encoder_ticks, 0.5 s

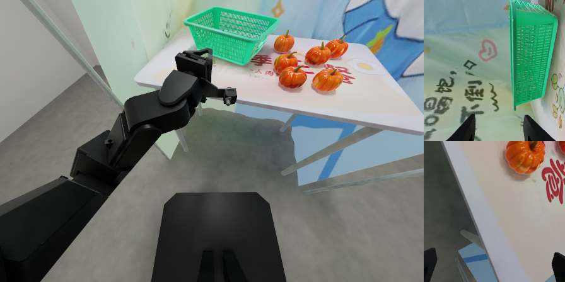R joints 37 75 -64 -111 -82 46 78, 412 -447 142, 59 13 -80, 70 -59 42, 99. L joints 35 -22 -40 131 -43 -44 -43, 547 36 127, 92 -39 7, 10 6 -99, 39. Torso joints 200. Base. Camera 218 28 288, 50 0 -87, -1 -100 0
2465,2904,1318,782,1120,2574,2940,99,2451,1799,1593,3535,1555,1549,1563,39,200,0,0,2048

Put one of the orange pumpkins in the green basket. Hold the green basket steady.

2465,2903,1318,782,1120,2574,2940,99,2451,1799,1594,3534,1554,1549,1563,40,200,25,3,2057
